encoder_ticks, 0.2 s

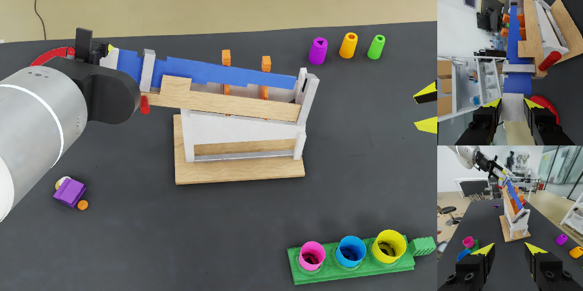R joints -32 -22 42 111 -15 50 -62, 595 -274 226, 19 77 -61, 97 -24 0, 46. L joints -38 -38 45 97 67 91 53, 678 207 283, 82 -19 -54, -50 23 -84, 36. Camera 182 68 842, 52 -3 -85, -7 -100 0
1687,1800,2525,3315,1882,2615,1342,46,1618,1615,2562,3154,2810,3082,2648,36

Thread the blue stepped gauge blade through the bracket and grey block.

1687,1800,2525,3315,1882,2615,1342,46,1609,1600,2573,3152,2819,3082,2629,31
